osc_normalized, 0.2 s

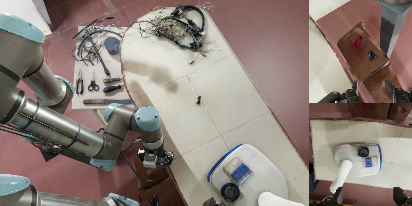R 372 -333 434, 49 -2 -87, 0 100 -2, 87. L 312 -94 93, -13 -39 -91, -75 64 -17, 51. Camera 250 -163 1149, 18 27 -95, 83 -55 0

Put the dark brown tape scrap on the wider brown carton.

[0.000, 0.000, 0.000, 0.000, 0.000, 0.000, -1.00, 0.310, 0.070, -0.037, 0.081, -0.060, -0.029, -0.17]
